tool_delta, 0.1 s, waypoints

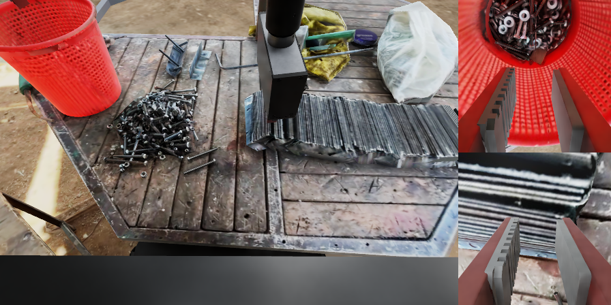R 86 320 307, 9 99 10, 6 9 -99, 20. L -373 168 436, 1 98 19, -76 -12 64, 20. Base. Head 0 57. Camera 417, 0 84 55, 100 -1 0

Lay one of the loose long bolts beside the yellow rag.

R435528510498496480499 L500500500500500500501 B500500500 E500499
